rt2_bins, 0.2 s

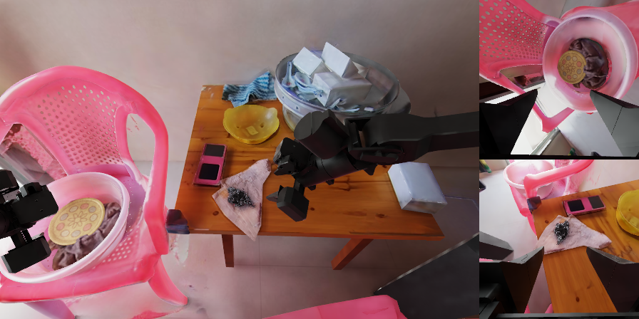R 348 -20 120, 45 45 -77, 72 -70 1, 69. L 511 493 104, 62 7 -78, -78 -10 -62, 86. Camera 101 187 566, 59 -28 -75, -43 -90 0

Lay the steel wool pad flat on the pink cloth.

1 128 128 128 128 128 128 53 128 128 128 128 128 128 0
